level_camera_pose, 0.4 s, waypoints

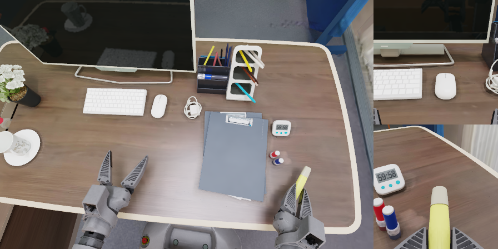R 312 693 -3, 44 54 72, 85 1 -53, 23. L -250 629 107, 12 41 90, 99 0 -13, 119. Base. Camera 787, -8 94 32, 100 8 0
R578673249544554572585501447023 L438657277512541590599500487119 B500500500

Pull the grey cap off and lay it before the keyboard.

R574667244536549579591500459008
